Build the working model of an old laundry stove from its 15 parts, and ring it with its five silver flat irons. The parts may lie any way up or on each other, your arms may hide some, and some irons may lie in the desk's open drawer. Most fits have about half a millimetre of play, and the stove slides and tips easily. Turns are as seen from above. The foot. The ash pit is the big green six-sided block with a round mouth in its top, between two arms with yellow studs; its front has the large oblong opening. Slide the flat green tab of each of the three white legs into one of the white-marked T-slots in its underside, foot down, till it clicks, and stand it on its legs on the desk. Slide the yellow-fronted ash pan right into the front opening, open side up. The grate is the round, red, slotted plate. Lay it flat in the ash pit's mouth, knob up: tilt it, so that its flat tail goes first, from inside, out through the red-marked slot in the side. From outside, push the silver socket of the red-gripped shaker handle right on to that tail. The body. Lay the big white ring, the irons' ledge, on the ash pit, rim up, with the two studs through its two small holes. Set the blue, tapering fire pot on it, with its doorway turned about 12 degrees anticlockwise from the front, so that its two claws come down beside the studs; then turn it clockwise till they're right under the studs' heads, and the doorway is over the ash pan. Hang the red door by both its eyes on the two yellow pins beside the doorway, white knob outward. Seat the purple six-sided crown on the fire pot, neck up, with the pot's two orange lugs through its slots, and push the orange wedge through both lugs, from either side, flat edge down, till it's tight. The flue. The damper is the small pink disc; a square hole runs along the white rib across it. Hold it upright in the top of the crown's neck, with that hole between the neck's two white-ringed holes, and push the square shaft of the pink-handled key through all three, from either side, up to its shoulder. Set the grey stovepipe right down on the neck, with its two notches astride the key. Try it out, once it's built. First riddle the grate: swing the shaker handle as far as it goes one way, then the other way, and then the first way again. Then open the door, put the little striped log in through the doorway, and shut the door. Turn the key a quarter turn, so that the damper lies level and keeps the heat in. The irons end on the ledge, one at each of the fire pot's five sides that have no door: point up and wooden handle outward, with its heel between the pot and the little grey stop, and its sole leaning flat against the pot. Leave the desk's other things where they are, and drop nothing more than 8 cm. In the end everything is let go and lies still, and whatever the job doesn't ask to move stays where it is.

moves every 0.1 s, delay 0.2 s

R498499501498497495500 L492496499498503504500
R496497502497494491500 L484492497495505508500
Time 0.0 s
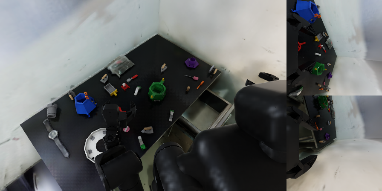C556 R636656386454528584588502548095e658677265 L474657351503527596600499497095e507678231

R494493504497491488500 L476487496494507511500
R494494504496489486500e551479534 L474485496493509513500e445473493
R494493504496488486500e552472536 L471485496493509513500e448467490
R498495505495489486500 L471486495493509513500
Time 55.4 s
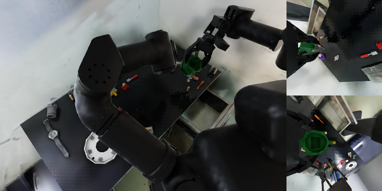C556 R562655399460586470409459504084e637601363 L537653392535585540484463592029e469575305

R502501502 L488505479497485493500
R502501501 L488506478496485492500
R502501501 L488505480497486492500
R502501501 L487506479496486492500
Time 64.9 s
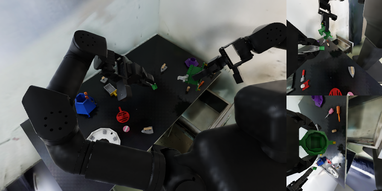C556 R562656382436577506449464422084e672595350 L510644365568570521428569503014e451591285

R498500495504490499490 L516498523508506496490
R498499496503489499490 L515499523508507496490
R498501494503486498490 L517498529509508494490
R497500496502489499490 L516499524507507495490
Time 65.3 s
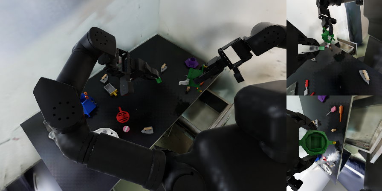C556 R562657379437578499462469413084e670594351 L516643374575563522434573518014e454593293

R498500496501489499490 L516499523507507494490
R499501495501486499490 L518498528508509493490
R497500496501488499490 L516499523506507495490
R498500496501488499490 L515499524506507494490
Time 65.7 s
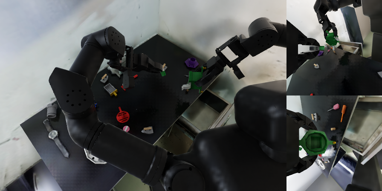C556 R562658376441580488479470407084e666593353 L523643384582554520443575534014e458595303

R498501494500486499490 L516498529507509492490
R499502496500489499490 L515501524505507494490
R499502496499488500490 L515500523505507493490
R499502494498484500490 L518499527506509491490
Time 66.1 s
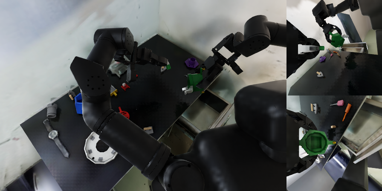C556 R562659373446581477496470405084e662591355 L530642395589544513455576547014e467597314

R498502496499489500490 L514503519504507494490
R499502497499490500490 L513503500504507493490
R500502496499487500490 L517500488505509489490
R499503497500492500490 L521501478504509489490
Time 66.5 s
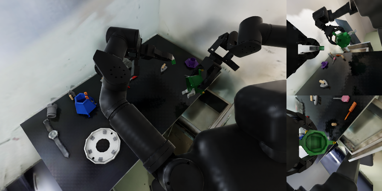C556 R562659370451580465513467407084e658591356 L536642402594533506470576557014e476601324

L517501475503507491490
L513499478503506492490
L510499484502505494490
L508500487501503496490
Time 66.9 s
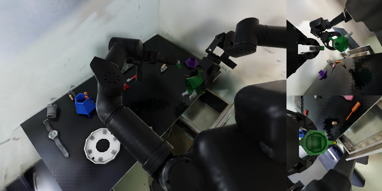C556 R562660369455580460521466408084e656591357 L543642394598520497487576564014e473605322

L507501489501502497490
L506502490
L505502492500501498490
L504500493
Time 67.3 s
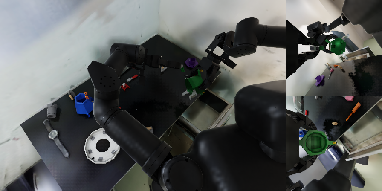C556 R562660369455580460522466408084e656591357 L546643389599515493493575565014e470607319

L504501494501501498490
L503500495
L503501494
L503500495
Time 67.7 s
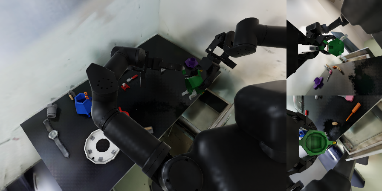C556 R562660369455580460522467408084e656591357 L548644387599513492496575566014e469608318

L502499497
hold
hold
hold
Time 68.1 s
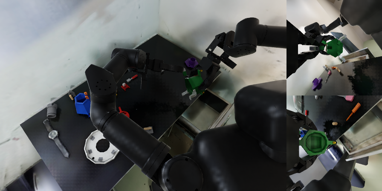C556 R562660369455580460522467408084e656591357 L549645385599513492496575566014e468609317

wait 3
L501501498
L501503496501500500490
L502504495
L502504494
L501503495
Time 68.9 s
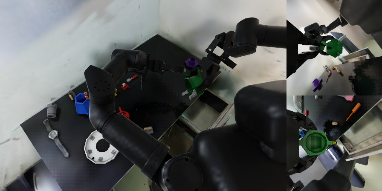C556 R562660369455580460522467408084e656591357 L549645384599512492496575567014e467609316

L500502497
L501502498
L501502499
hold
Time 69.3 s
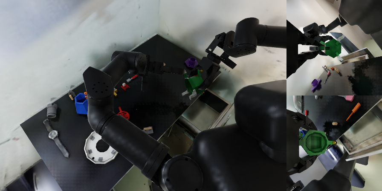C556 R562660369455580460522467408084e656591357 L549646383599512492496574567014e466609315

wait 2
L500501500501501500490
L500502499
L500502498
L500502498
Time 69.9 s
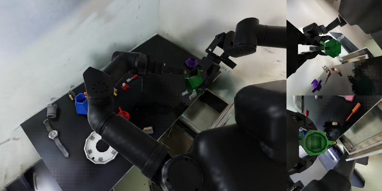C556 R562660369455580460522467408084e656591357 L550646382599512491497574567014e466609315

L500503498
L501503498
L501504497
L501503497
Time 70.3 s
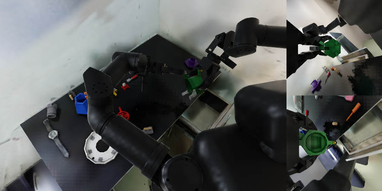C556 R562660369455580460522467408084e656591357 L550646382599512491497574568014e466610315

L500503498
hold
hold
hold
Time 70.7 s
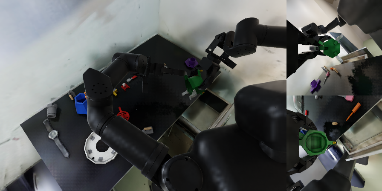C556 R562660369455580460522467408084e656591357 L550647381599512491497574568014e465610315

L502503497500501501490
L503506494
L502504496
L503505495
L503505495
L503505494
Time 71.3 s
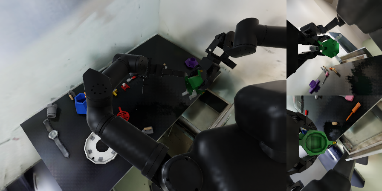C556 R562660369455580460522466408084e656591357 L551648380599513491497573568014e465610314

L503506493
L504507493
L504507493
L503506494
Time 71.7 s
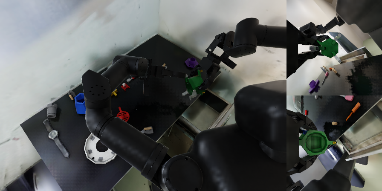C556 R563660369455580460522466408084e656591357 L551649379599513491496573568014e464611313

L502505495
L502504496
L502504496
L502503496
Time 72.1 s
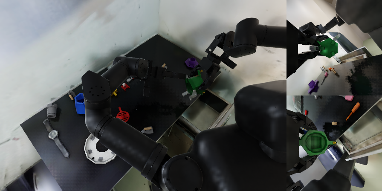C556 R563660369455580460522466408084e656591357 L552650378599513491497573568014e463611313

L501503497
L501503497
L501503497
L501503497
L501503497
L501503497
L501503497
L501502497
L501502497
L501502497
L501502497
L502503497500500499490
L503503497500499498490
L503503496
L502501496
L501501496
L500502496
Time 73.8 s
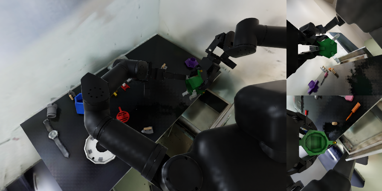C556 R563660369455580460522466408084e656591357 L552651378599511493497573568014e463612312

L500503497
L500504497
L501504498
L501504499
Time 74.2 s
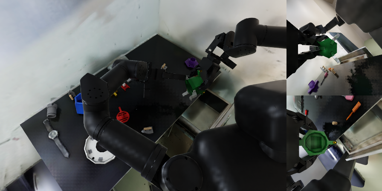C556 R562660369455580460522466408084e656591357 L552651377599511493497573569014e462612311

L503504499
L504503499
L503503498
L501502497
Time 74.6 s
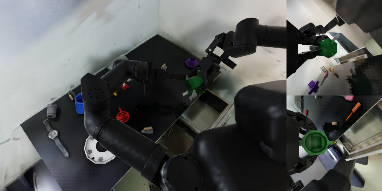C556 R562660369455580460522466408084e656591357 L552651377599510493497573568014e462612312

L501502497
L502502497
L502502497
L502502497
L502502497
L502502497
L502502497
L502502497
L502502497
L502502497
L502502497
L502502497
L502502497
L501501499500501500514
R499500499 L500500500500500500510
L495499501500500500508
R501501498 L490497502
R502502497 L477497504
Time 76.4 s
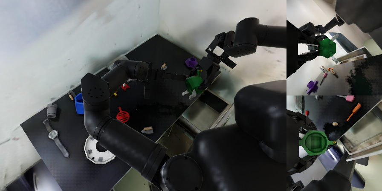C556 R562660370454580461522467408084e656591357 L552651377599511492498573568022e462612312

R502502497 L466495505
R502502497 L476496506
R502502497 L477498503500496503500
R502502497 L469498498500494504500
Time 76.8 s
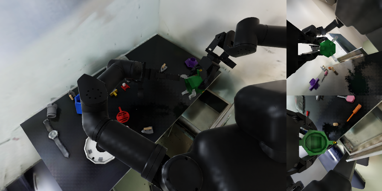C556 R562660370454580461522468408084e656591357 L544651377599510492498573568023e461611310

R502502496 L465498499500493505500
R501494497499501499490 L467500496499493506500
R500485498499503499490 L467501494499491508500
R499481500500503499490 L467501494499490508500
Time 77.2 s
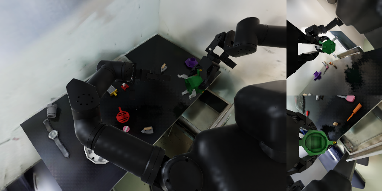C556 R562659370454580461521467408084e656590356 L532651376599516499489574567023e456609303

R497488501499507499490 L468500493499490507500
R495497501499512499490 L466501492499490508500
R496501500499512499490 L467501492499490508500
R497501500498511499490 L468500493499490507500
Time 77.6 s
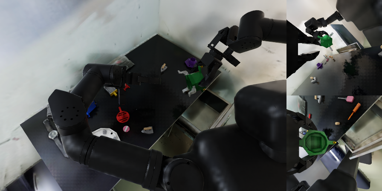C556 R560654370451580464513466407084e656587356 L518653373595527511471573562023e451607291

R496503500497512499490 L466501492499490507500
R496503501497512499490 L467501493500490507500
R497503500497512500490 L468500493500490507500
R497504500497513500490 L466501492499489507500
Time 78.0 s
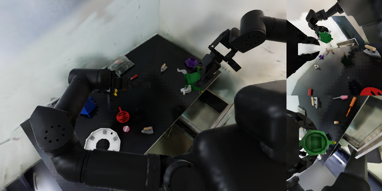C556 R558654370446579472495464407084e657587355 L505655369589538524455571555023e447606279

R497505500497512500490 L467501493500489507500
R496506499497511500490 L467500493500489507500
R496506499496512500490 L466500493500489507500
R497505499496511500490 L468499494500490506500
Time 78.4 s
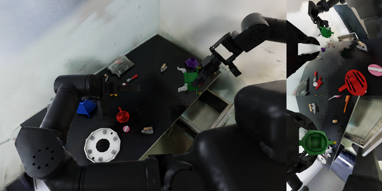C556 R556654371441578480479461411084e659588355 L492657365580548536440566545023e445608268

R497506499496512501490 L470499494500491506500
R496506499496513501490 L472498495501491505500
R497506498495511500490 L477497496501492504500
R496506498494512501490 L487497498501496502500
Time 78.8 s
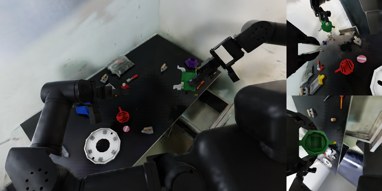C556 R553655372437577488463456418084e662589354 L479659362570555546429561535023e445610260

R494506499494516502490 L496496501
R494508498492517502490 L499496502
R494508496491515502490 L498496502
R495508497492514502490 L498496502
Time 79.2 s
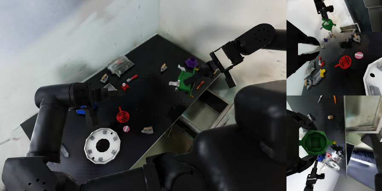C556 R550656373433574496448449432084e665592353 L475659361566557549426559532023e445611257

R495507497493512502490 L498497502
R496506496494509502490 L498497502
R496506496494509502490 L498496502
R496506497494509502490 L498496502
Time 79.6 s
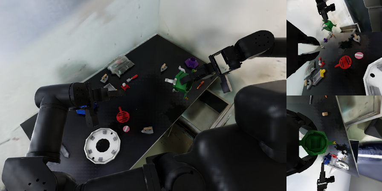C556 R547658373430571503437441449084e668595353 L475659361566557549426559532023e445611257

R496506496493509502490 L498497502
R498505496495506501490 L498497502
R500504495 L498497502
R501503496 L498497502
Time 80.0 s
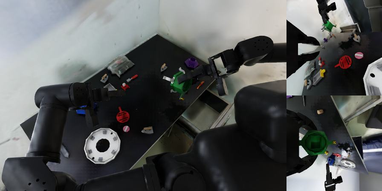C556 R545659374429570507433435463084e669597352 L475659361566557549426559532023e445611257

R501502497 L498497502
R501502497 L498497502
R501502497 L499498501
R501502497 L499498501
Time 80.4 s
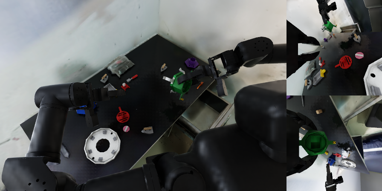C556 R545659373429570507433435464084e669597352 L475659361566557549426559532023e445611257

R501502497
R501502497
R500502498
hold
hold
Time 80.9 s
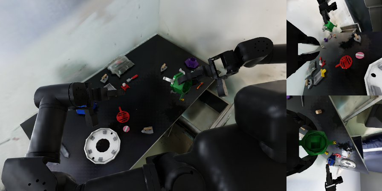C556 R545659373429570507433435464084e669598352 L475658361566556549426559532023e445611257

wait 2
R496502500496506502490
R492503500491512503490
R492505499489514503490
R491504500489514503490
R491503499489513503490
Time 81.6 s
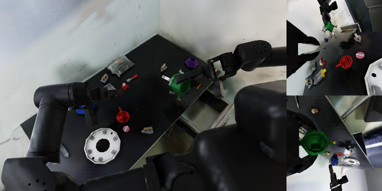C556 R543661374428568510431431478084e669599353 L474658361566556550426559532023e445611257

R490503498488512504490
R489503498488511504490
R489503498488511503490
R489502498487511503490
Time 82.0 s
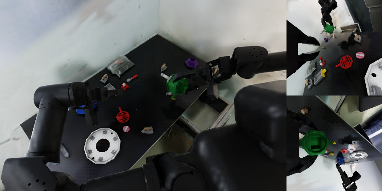C556 R540663374427567513433426506084e668603354 L474658361566556550426559532023e445611257

R489502498486511503490
R488502499486510502490
R488501498487510502490
R488501500487510502490
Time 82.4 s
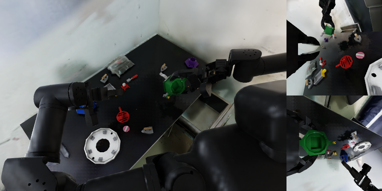C556 R536665374427567512439428533084e665606356 L474658361566556550426559532023e445611257

R489501500486509502490
R488501500485509501490
R488500501485510501490
R488500500485509501490
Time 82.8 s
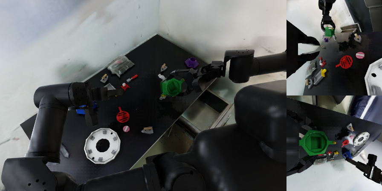C556 R533667374428568508447437557084e661609358 L474658361566556550426559532023e445611257

R488500500485508500490
R488500501485509500490
R488500500485509500490
R488500500485508499490
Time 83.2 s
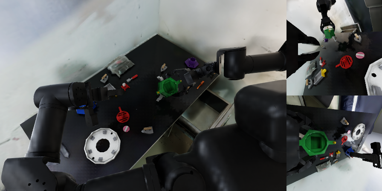C556 R529669374429570502457453577084e655612360 L474658361566556550426559532023e445611257

R488500501485508498490
R488499501484508498490
R488499500484508498490
R488501500485508498490
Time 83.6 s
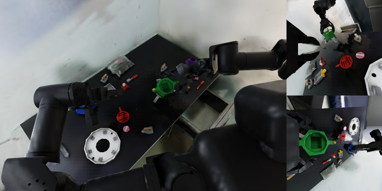C556 R525671374431573495467475591084e649614361 L474658361566556550426559532023e445611257

R487503500485508498490
R491507500491505499490
R495507500497502500490
R497507498
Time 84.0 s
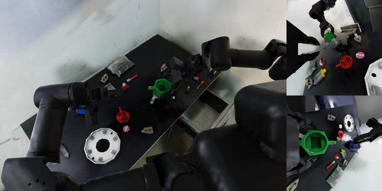C556 R522673375434574488478496597084e642617362 L474658361566556550426559532023e445611257

R496506497
R496505497499499501490
R496504498
R497504498498500501490
